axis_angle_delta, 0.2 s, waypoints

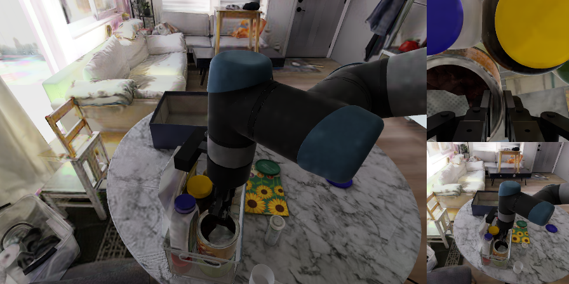R 526 208 144, 0 0 -100, 51 -86 0, 9. Camera 349 394 518, 60 -51 -62, -63 -78 3

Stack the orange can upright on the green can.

position: -0.1 0.0 -0.6; rotation: -0.15 0.96 -0.24 0.1; gripper: 0.0
